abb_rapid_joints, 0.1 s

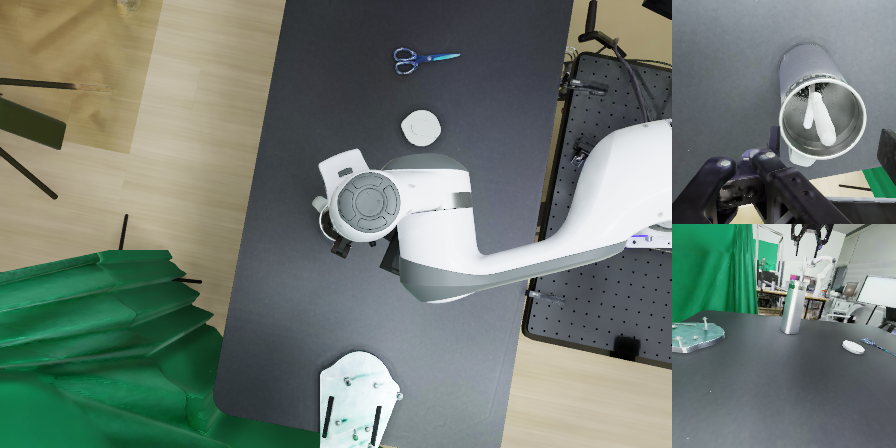R joints 8 17 9 -94 -4 113 29, 629 175 321, 1 0 -100, 23 97 0, 66. Camera 647 236 1257, 1 -5 -100, -98 -21 0
MoveAbsJ [8.2,16.8,8.6,-94.5,-3.6,113.0,29.4], vmax, fine, tool0;
g_MoveTo 66.3;

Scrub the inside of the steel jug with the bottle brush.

MoveAbsJ [8.5,16.2,8.6,-88.5,-3.4,105.8,29.3], vmax, fine, tool0;
g_MoveTo 90.5;
